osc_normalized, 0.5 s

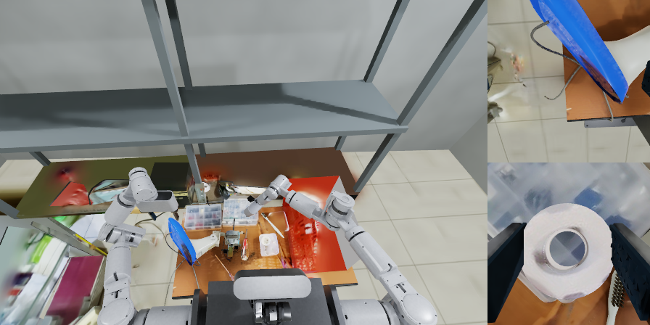R 553 5 99, 28 25 -93, 69 -72 2, 48. L 414 400 294, -1 -3 -100, -3 -100 3, 94. Camera -64 56 1224, 65 -1 -76, -3 -100 -1

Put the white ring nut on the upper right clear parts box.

[-0.004, 0.011, -0.133, 0.000, 0.000, 0.000, 0.13, 0.000, 0.000, 0.000, 0.000, 0.000, 0.000, -1.00]
